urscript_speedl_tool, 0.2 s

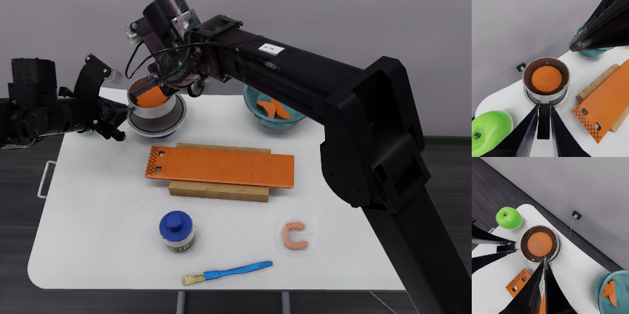R -135 550 512, -41 78 48, 77 0 64, 0. L -222 602 483, 54 61 58, 75 -3 -66, 16. Camera 708, -1 85 53, 100 1 0

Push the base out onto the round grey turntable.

speedl(in_tool([0.020, -0.024, 0.007, -0.01, 0.02, 0.02]), a=5) # right
rq_move(255) # right
speedl(in_tool([-0.004, -0.003, 0.000, 0.00, 0.00, 0.00]), a=5) # left
rq_move(255) # left
